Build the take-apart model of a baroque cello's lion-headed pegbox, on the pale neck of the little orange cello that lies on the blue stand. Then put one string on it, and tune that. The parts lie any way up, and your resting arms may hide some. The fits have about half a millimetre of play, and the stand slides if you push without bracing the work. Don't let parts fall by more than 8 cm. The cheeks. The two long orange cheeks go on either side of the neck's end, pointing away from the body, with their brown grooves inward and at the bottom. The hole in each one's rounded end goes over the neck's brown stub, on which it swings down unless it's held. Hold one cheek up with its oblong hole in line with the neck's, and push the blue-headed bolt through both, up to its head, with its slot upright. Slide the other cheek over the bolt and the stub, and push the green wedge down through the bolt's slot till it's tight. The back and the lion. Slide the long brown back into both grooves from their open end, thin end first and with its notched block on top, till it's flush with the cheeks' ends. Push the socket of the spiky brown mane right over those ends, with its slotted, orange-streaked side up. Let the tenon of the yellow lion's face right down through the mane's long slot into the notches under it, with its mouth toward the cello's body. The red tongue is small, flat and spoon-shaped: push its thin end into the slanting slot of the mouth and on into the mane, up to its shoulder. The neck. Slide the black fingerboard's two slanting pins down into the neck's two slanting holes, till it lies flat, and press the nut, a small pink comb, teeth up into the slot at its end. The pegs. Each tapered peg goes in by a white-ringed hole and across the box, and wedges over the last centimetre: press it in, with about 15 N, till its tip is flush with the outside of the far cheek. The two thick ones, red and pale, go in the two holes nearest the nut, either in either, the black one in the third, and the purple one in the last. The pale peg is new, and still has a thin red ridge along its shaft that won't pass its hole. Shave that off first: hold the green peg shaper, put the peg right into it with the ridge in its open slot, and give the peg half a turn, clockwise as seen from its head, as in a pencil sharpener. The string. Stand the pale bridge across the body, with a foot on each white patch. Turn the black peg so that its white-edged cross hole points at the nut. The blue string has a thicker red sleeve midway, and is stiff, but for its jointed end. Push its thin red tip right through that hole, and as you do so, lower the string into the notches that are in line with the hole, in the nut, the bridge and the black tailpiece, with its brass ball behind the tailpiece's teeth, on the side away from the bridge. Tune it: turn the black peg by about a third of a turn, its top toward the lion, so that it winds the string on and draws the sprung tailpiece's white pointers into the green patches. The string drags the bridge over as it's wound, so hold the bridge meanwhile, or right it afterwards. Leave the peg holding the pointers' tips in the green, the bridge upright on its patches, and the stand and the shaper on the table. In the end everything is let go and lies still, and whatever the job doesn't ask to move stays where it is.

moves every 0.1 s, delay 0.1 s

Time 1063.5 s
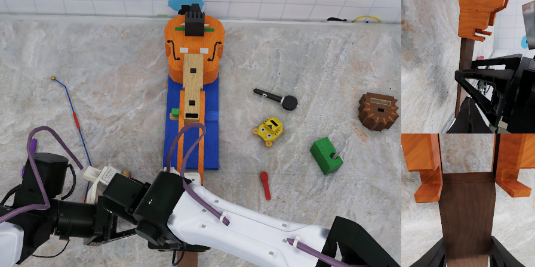C562 R497698302513598514599487496036 L480689304593536501536407493000

R501500507
R501501505
R500502502
R500503500
